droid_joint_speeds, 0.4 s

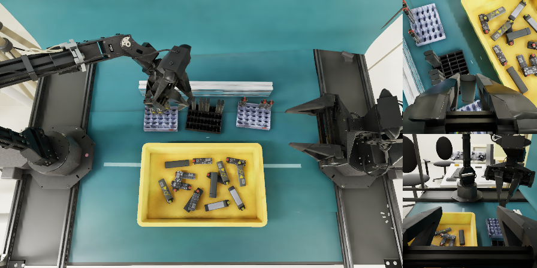R joints 0 -55 68 0 -16 0, 5 -178 314, 2 100 6, 100 -2 0, 68. L joints 31 -3 19 -43 56 75, 115 53 212, -30 -62 -73, -91 41 2, 20. Camera -158 24 806, 29 -1 -96, 0 -100 1

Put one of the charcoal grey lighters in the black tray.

[0.00, 0.00, 0.00, 0.00, 0.00, 0.00, 0.01, 0.04, 0.04, 0.23, -0.39, -0.25, 0.08, 0.92]
